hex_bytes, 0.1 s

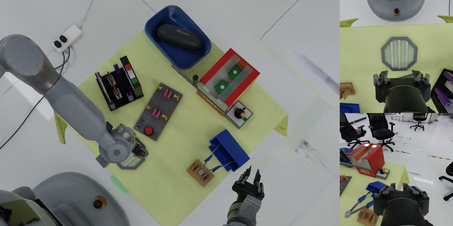R 261 1257 102, 33 67 67, 90 1 -44, 22. L -112 1421 209, 15 98 15, -68 -1 74, 80. Camera 1448, 0 98 22, 100 0 0

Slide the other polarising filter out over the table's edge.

800800800800800800C7B7FF800821800800800375
